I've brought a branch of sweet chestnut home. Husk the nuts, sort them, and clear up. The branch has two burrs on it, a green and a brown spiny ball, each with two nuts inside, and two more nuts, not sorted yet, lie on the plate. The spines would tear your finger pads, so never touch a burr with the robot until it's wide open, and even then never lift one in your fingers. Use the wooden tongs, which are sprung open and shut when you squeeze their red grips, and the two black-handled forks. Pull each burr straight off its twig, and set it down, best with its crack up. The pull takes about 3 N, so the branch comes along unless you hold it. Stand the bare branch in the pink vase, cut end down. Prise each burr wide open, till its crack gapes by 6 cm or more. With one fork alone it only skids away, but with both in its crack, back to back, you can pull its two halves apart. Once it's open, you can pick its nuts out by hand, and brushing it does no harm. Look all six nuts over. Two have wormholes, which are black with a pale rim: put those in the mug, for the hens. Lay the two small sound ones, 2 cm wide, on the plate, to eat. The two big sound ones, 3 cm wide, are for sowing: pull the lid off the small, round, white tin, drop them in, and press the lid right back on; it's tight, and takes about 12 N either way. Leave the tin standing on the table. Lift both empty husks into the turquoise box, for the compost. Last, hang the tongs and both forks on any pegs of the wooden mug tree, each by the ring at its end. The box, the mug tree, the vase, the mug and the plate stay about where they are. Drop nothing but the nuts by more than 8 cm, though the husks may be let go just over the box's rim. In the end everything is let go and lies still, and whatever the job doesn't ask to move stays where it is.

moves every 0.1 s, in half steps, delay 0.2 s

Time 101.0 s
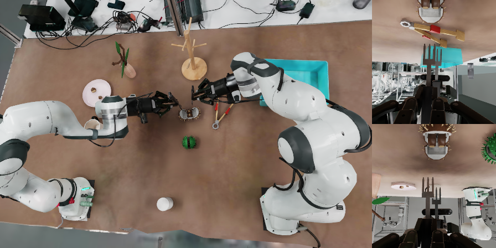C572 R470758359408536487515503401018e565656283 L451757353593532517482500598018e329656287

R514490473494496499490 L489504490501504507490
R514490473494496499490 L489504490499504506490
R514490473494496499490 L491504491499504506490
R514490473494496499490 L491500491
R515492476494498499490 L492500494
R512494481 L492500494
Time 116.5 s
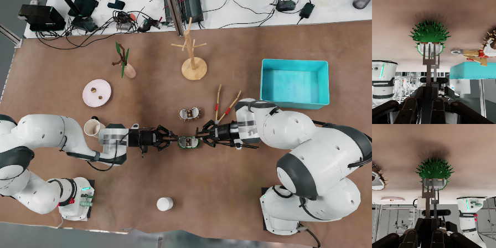C572 R471777318407537501500502400018e560649265 L448776314594534504496499600018e332655282

R507394465495494497490 L501404489497504505490
R508398463496494495490 L498406490499504506490
R514428464496494495490 L496436491499502506490
R516456463496494495490 L491464491499502506490
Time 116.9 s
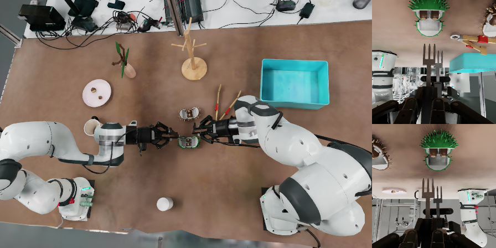C572 R469763319407536500501502400018e559646252 L451762314594533504496499600018e328650274

R518480464493496496490 L489488490496502507490
R519494467493496496490 L491500491496502507490
R516498470492496498490 L495502493496502507490
R514498473492496498490 L496500495497502505490
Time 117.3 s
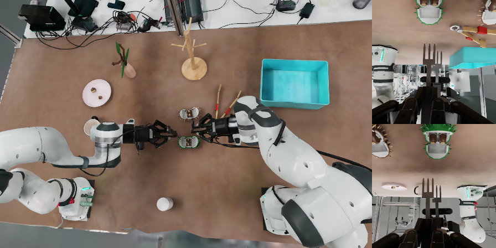C572 R470757318407537501501503400018e559645243 L450757314594533504496498600018e325648269

R513496475492496498490 L497500496497502505490
R512496477494496499490 L497500496497502505490
R512494477494496499490 L497500496497502505490
R512494477494496499490 L497500496497502505490
R512494477494496499490 L497500496497502505490
R512494477494496499490 L497498496
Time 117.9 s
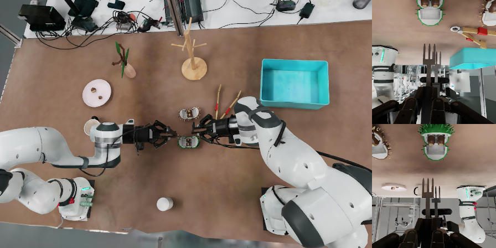C572 R470758317407537501501503400018e559645243 L450758314594533504496499600018e325648269

R512494477494496499490 L499496497
R513496480495496497490 L500494500
R511496488 L502496501
R507496495
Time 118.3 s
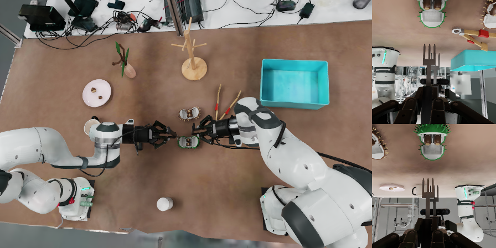C572 R470758315407537498502501400018e559645241 L449758313594535503497500600018e325648268

R505498498
R505498498
R503500499
hold
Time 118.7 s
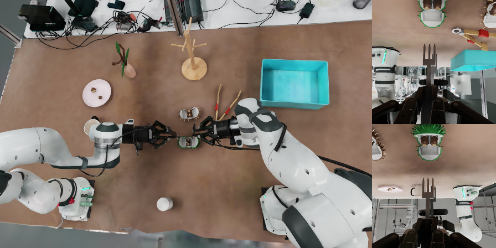C572 R471757315407538498502501400018e559645240 L449758313594535503497500600018e325648268

hold
hold
hold
hold
